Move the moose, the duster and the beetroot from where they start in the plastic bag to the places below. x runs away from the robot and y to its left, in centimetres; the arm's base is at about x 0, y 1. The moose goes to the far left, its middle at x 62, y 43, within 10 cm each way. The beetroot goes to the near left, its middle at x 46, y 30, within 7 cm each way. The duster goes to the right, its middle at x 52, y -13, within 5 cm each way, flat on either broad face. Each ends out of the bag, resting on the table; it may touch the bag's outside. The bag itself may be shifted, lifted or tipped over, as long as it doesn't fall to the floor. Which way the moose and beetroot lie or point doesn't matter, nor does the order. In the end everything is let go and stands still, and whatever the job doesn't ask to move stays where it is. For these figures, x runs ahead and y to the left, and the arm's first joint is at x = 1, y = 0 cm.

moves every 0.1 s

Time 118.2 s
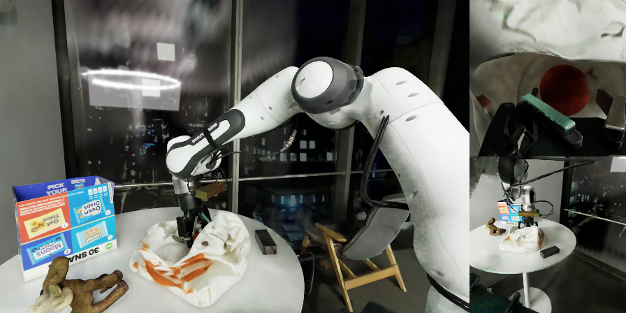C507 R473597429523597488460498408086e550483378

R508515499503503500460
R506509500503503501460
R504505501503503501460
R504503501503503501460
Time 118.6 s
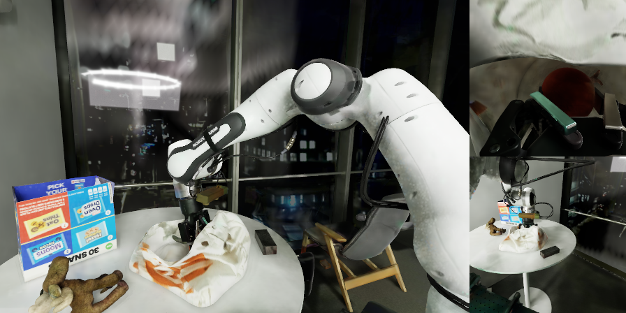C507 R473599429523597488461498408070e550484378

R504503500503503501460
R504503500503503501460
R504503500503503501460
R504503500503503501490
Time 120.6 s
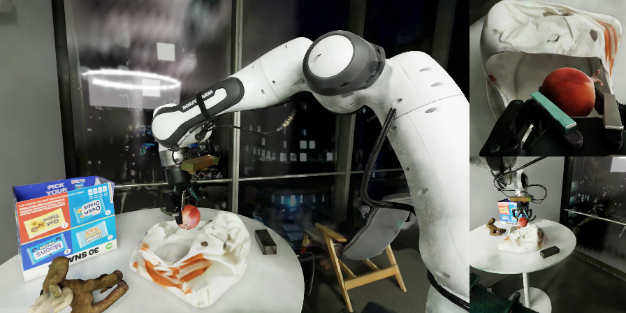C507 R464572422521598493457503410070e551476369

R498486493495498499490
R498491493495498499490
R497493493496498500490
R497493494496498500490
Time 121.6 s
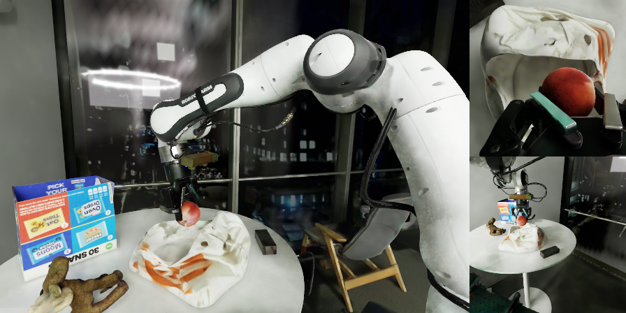C507 R464570421522597491458501409070e551475368

R498498499
hold
R499502500
R499502500
R499502500
R499502501
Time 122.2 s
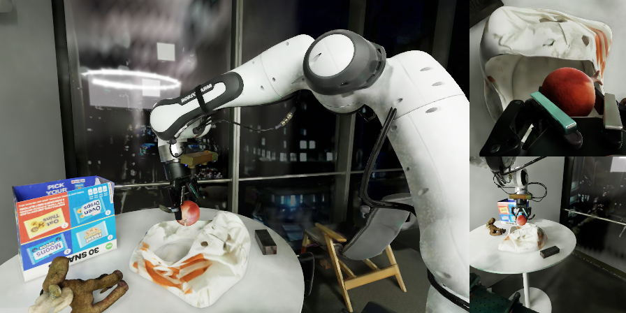C507 R464569420522597490458500409070e550475368

R499501501
hold
hold
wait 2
R499500492
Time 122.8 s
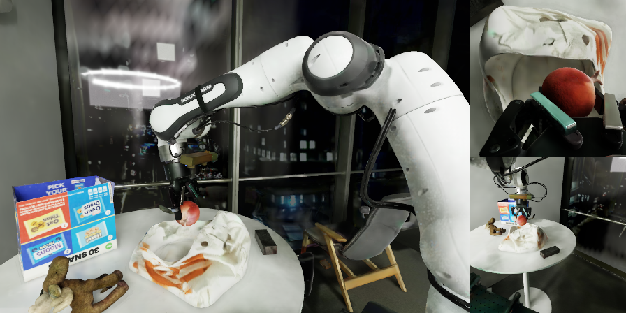C507 R464569420522597489458500409070e550476369

R499501484
R499501461
R500502441
R503501422
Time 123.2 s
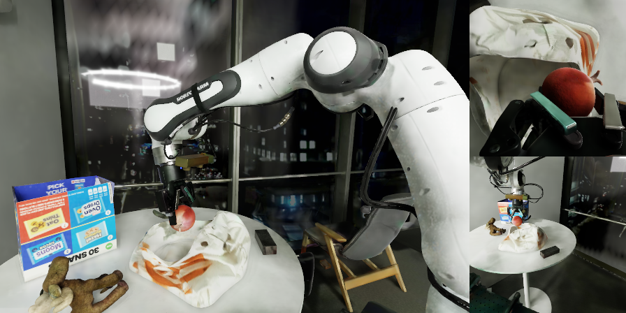C507 R462570410522597486460496409070e550474366

R505500413504503501490
R508499409505503501490
R511500410506504501490
R513505415506504501490
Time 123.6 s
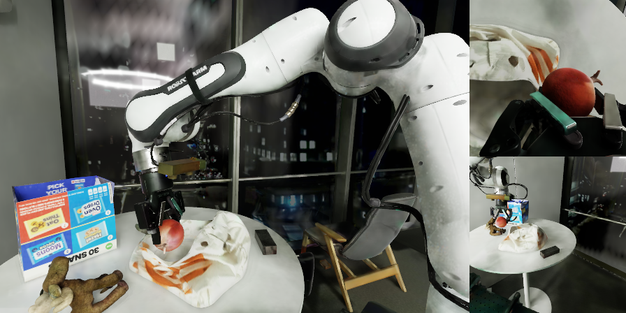C507 R460570386522596486460496409070e552468357

R514511419506504502490
R515529435505504502490
R516545448505504502490
R517559467504504501490
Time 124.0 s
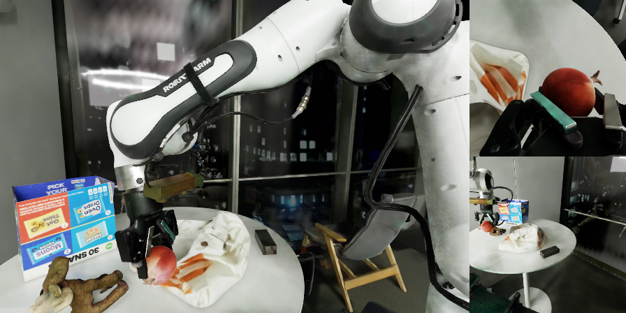C507 R461577361522597488459498409070e554464348

R516567479504504501490
R513560489503504501490
R510552496504503501490
R507539501504502501490
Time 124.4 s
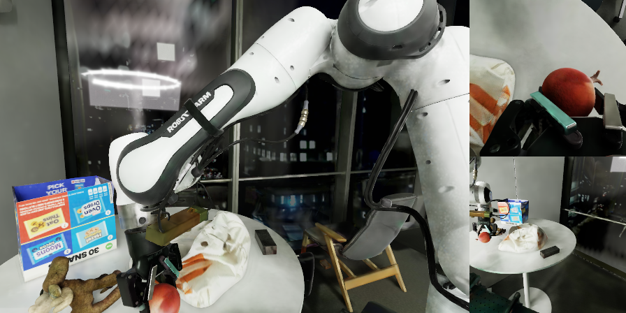C507 R464593356522597487458497409070e551466350

R505529503504502501490
R503518503504502501517
R503510503505501501517
R503506503505501501517
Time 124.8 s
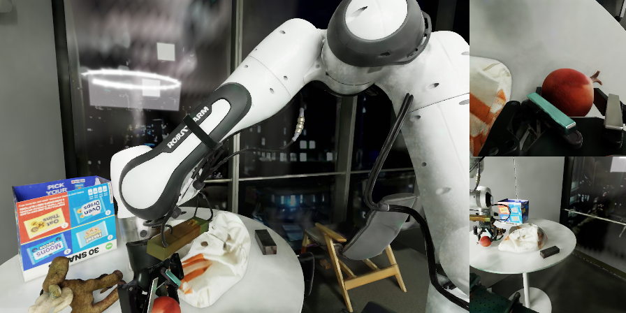C507 R464598356522597486457497410082e549468352

R503504503505501502511
R503503503504501502500
R504503504504502501500
R505504504504502501500
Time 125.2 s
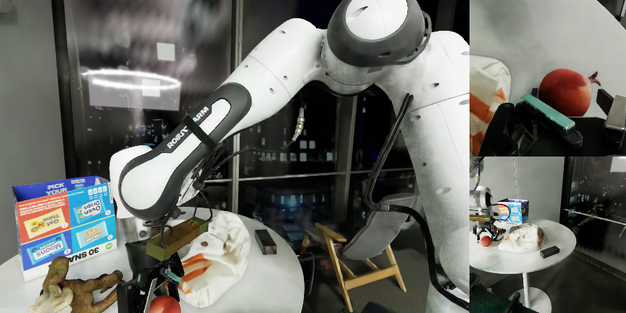C507 R464598356521597487457497410087e549468352

R505504504504502501500
R504503503504501501500
R504503503504501501500
R504503502504501501500
R504503502504501501500
R504494502504501501500
R504485503504501501500
R504460503504501501500
R506437502504501501500
R507424500503501500500
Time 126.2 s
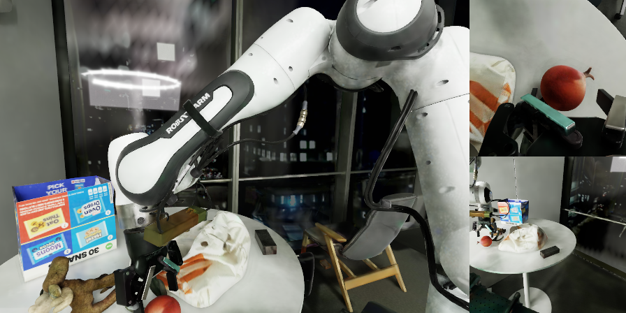C507 R463589357521597488457498410087e552465349

R509421500
R511439500
R511458500
R511480501
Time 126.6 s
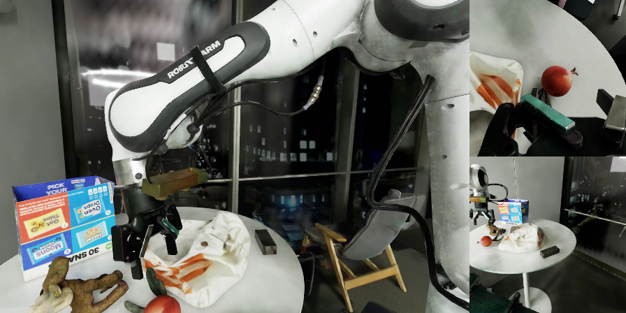C507 R463570357520597489457499410087e559460342

R509493501
R508500501
R508501501
R507501501
R507501502
R507501502
R507501502
R507501501
R507501501
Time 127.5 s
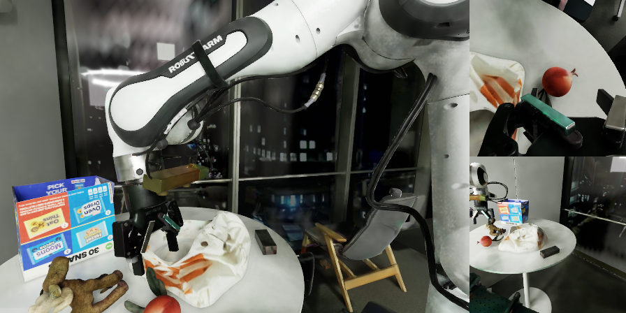C507 R464569357520597489457499410087e560460341

R507501501
R506501500
R505501500
R505501500
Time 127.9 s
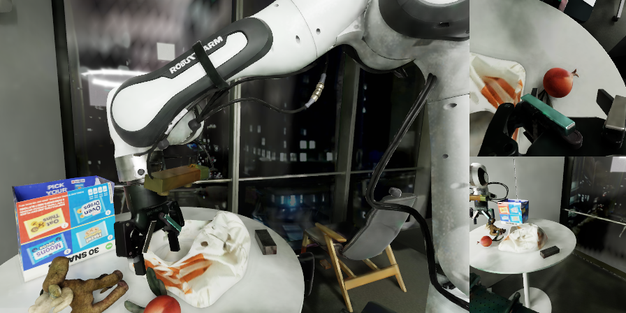C507 R464569357521597489456499410087e560460342

R504500500
R504500500
R504500499
R504500499
R504500499
R504500500
R504500500
R504500500
R503500500
hold
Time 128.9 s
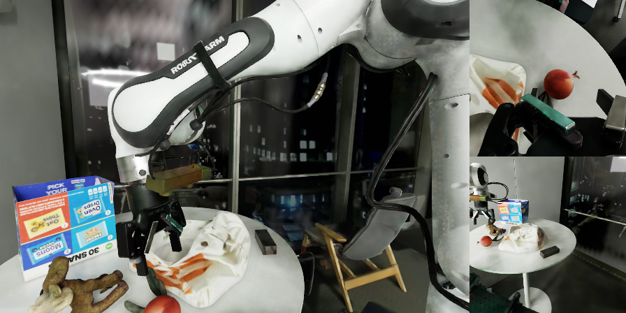C507 R465569357521597490456500410087e561459341

hold
hold
hold
hold
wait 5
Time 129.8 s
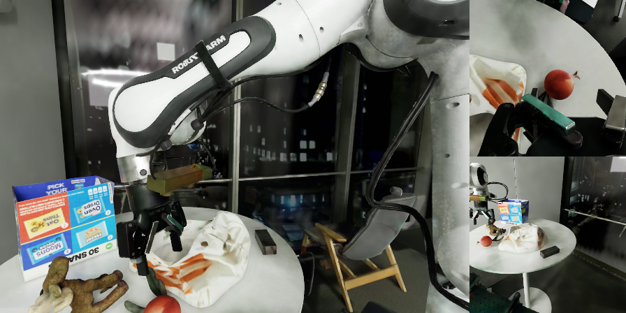C507 R465569357521597490456500410087e561459341

hold
hold
hold
hold
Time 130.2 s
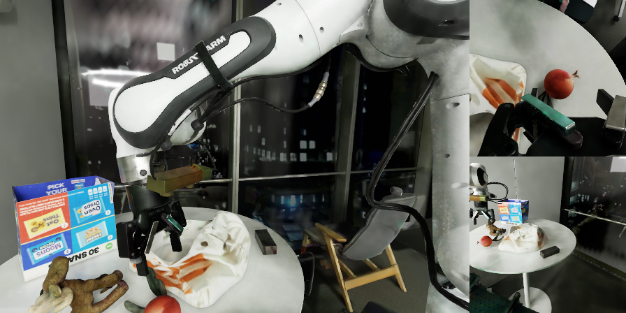C507 R465569357521597490456500410087e561459341

hold
hold
hold
hold
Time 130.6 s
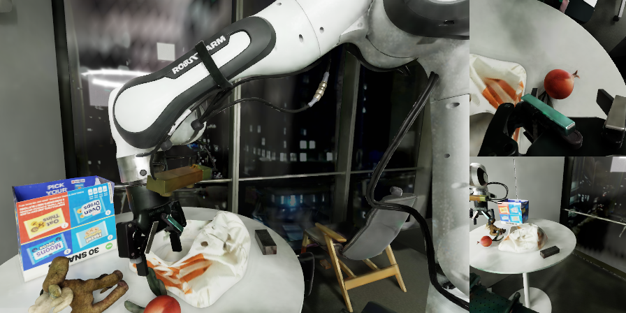C507 R465569357521597490456500410087e561459341

done
